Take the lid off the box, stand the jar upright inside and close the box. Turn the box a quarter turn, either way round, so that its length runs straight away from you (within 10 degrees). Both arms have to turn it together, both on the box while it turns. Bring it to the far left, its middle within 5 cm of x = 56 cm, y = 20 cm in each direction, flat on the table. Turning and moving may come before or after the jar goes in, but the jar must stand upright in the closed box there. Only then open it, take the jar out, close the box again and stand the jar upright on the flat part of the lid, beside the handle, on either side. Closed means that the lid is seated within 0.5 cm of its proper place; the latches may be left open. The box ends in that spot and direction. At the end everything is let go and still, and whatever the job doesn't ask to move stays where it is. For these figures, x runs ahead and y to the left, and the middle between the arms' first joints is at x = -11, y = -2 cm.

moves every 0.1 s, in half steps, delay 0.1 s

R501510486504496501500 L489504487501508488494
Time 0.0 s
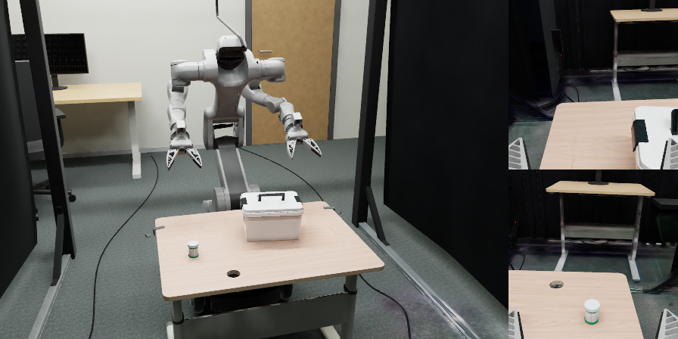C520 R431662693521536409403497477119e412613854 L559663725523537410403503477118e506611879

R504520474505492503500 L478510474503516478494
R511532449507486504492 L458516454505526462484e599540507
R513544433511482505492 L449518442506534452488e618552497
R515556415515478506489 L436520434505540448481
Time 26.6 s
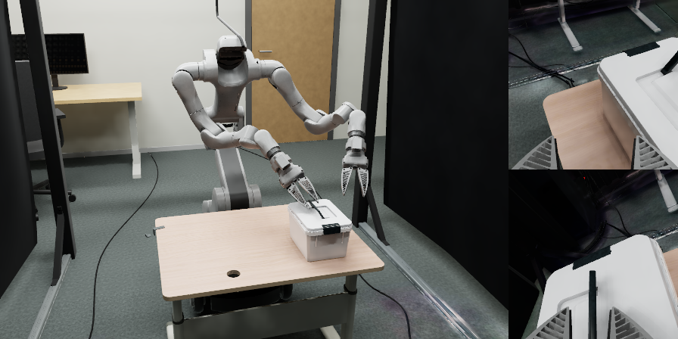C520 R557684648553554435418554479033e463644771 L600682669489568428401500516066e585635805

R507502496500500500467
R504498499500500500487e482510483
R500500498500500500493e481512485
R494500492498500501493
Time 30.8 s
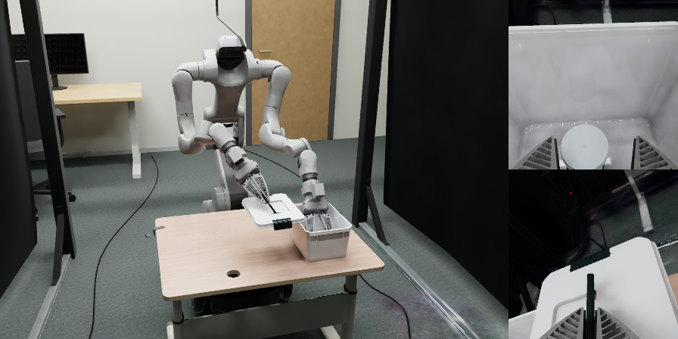C520 R513672631552554434418553479008e440653756 L567718636514571431402499480066e532651772

L515510483500498498460
L507500489499500498460
L501494494498500500460e518500502
L500496498500500500460e518500502
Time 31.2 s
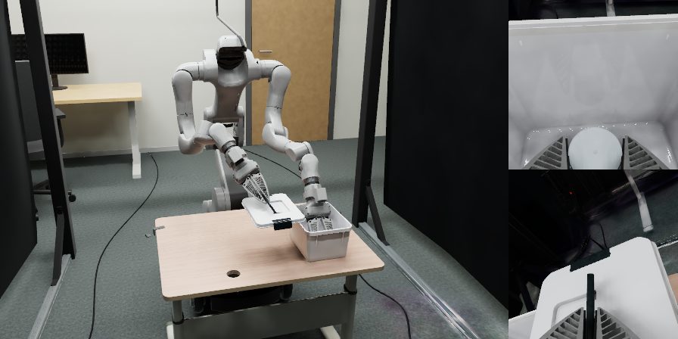C520 R513672631552554434418553479008e440653756 L568720633515570431402500480047e536650770

L513502505502498499460
L508498502
L499496498
hold
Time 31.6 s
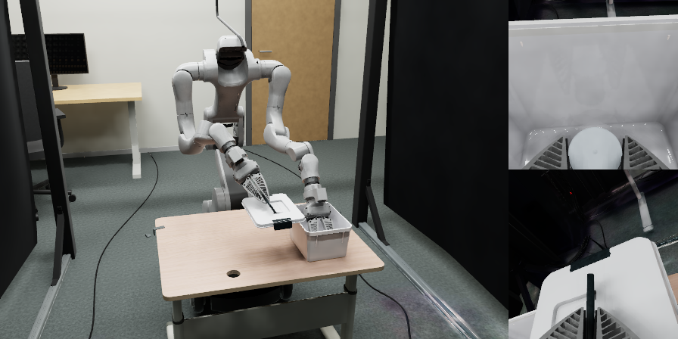C520 R513672631552554434418553479008e440653756 L569720633515571431402501479047e537650771

hold
hold
hold
hold
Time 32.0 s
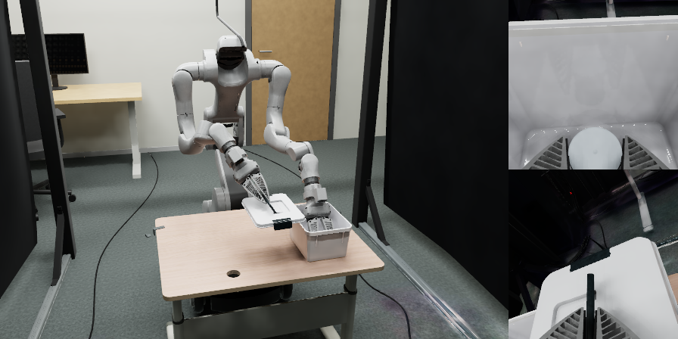C520 R513672631552554434418553479008e440653756 L569720633515571431402501479047e538650771

R500498500502500499493 L499484506
L497468514
R496500499 L497450522
L497438528e512508517
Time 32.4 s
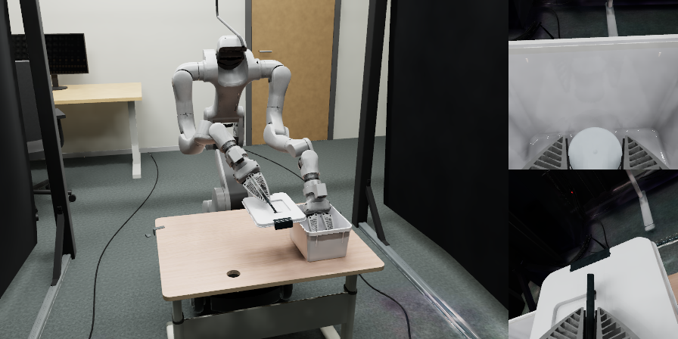C520 R514672631553554435419554479008e441652755 L569715634515570431402500479047e538650771

L498414531e520504511
L508402535
L514394534
L522390534
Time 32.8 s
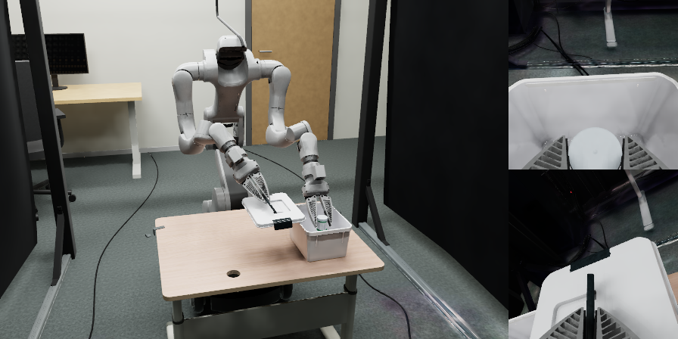C520 R513672631553555435418554479008e441652756 L567697640514571431402500480047e541650772

R519500507 L559410536499512498490
R536500511 L569424536500526502490e591482507
R569502521 L613448543500532500490
R586502526 L640472543500532498490e644466549
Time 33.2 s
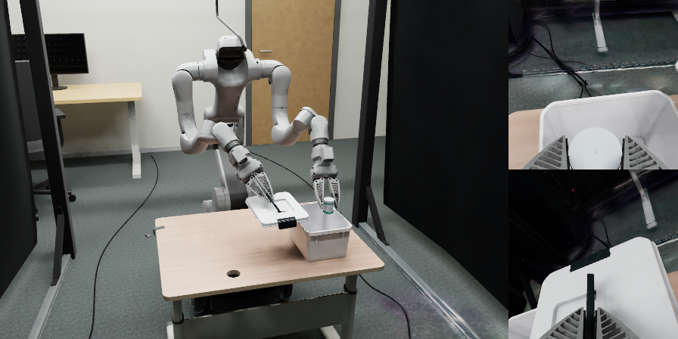C520 R519672634553555435418554479008e443652757 L576683645506571429400499491047e550647772

R609498534 L633494538501526494490
R617496534 L598502527501522494490
R621494535 L569502520501516496490
R615494533 L552502515500512498490e559466527
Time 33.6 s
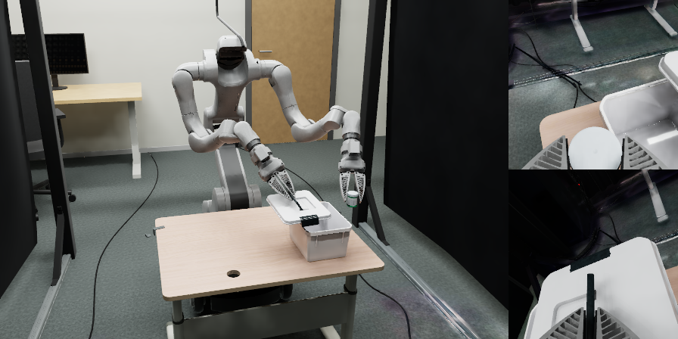C520 R540673641553555435418554479008e452649761 L597680652494571429400500508047e570641779

R593502525 L525502506500506500490e546472524
R572510518 L524504510
R537526507 L506508508
R516536502e479512493 L501508504
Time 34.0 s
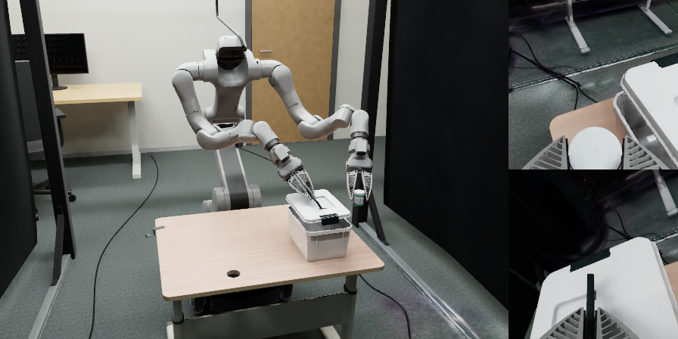C520 R557675646553555435418554479008e459646763 L602680653492570429401501512047e578637782

R500538498e472516489 L499506504e517490513
R494532492 L499506504e519486513
R498524493 L511504507
R502522499
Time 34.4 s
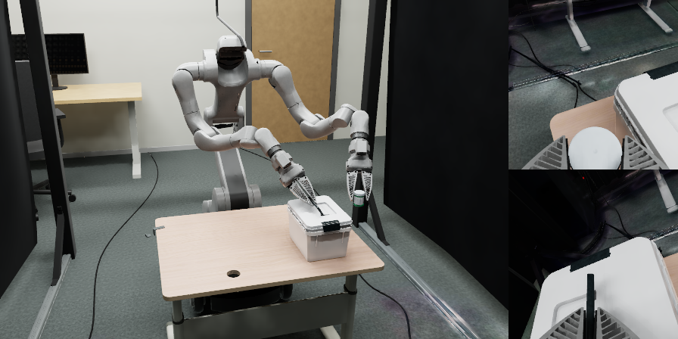C520 R558682646553555435418554480008e456647762 L602680653492571430401501512047e579636784

R500514498498502500526
R500508500498502500526e484508490
R500504500498500501521e485506488 Le515488508
R492502492 Le515490508
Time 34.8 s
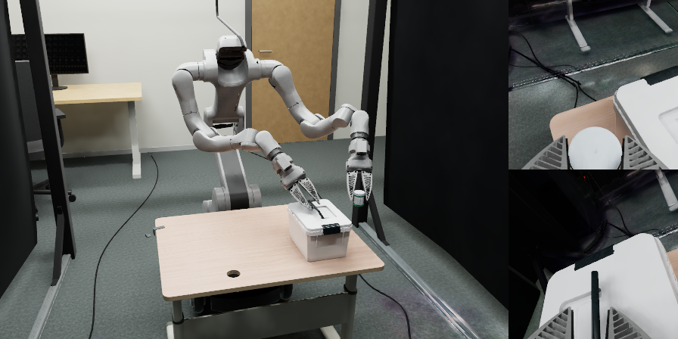C520 R559684647553554435419555480030e455648762 L602680653492570429401500512047e580636784

R497500495 L507502504
hold
hold
hold
hold
